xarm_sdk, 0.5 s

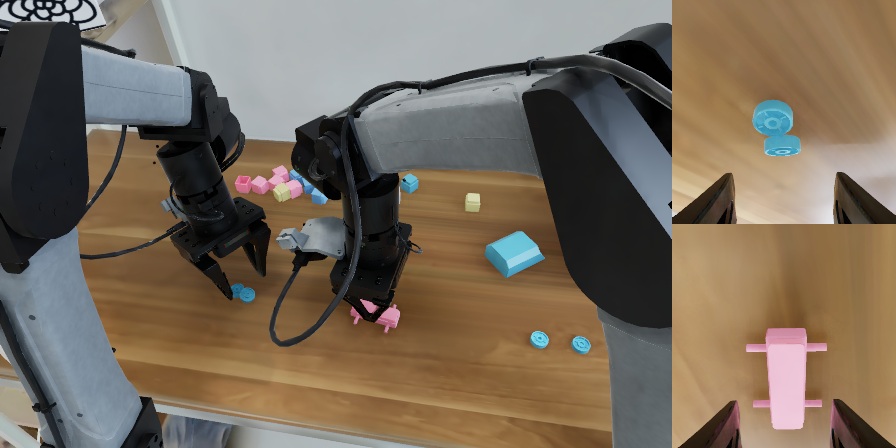R 249 18 40, -2 -2 -100, 97 -24 -2, 44. L 265 191 41, -21 -22 -95, 76 -65 -2, 49. Camera -108 -13 554, 67 13 -73, 13 -99 -6
right.set_servo_cartesian([248.7, 18.3, 40.5, -179.0, 1.5, 76.3])
right.set_gripper_position(383)
left.set_servo_cartesian([264.9, 190.9, 40.5, -178.9, 17.3, 50.0])
left.set_gripper_position(426)

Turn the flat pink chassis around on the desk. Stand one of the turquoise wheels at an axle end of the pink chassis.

right.set_servo_cartesian([250.0, 23.0, 40.9, -179.3, 0.9, 76.8])
right.set_gripper_position(373)
left.set_servo_cartesian([265.3, 190.8, 39.8, -179.0, 17.6, 50.7])
left.set_gripper_position(420)
